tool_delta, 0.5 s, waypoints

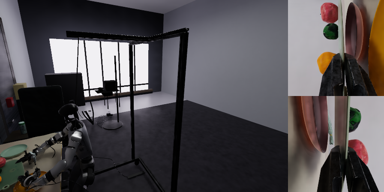R -988 791 936, -43 1 -90, -1 -100 0, 5. L -845 785 790, -94 2 33, 2 100 -1, 4. Camera 850, 0 26 97, 100 0 0

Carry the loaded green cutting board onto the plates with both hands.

R501509505497501500495 L498495501502500501496
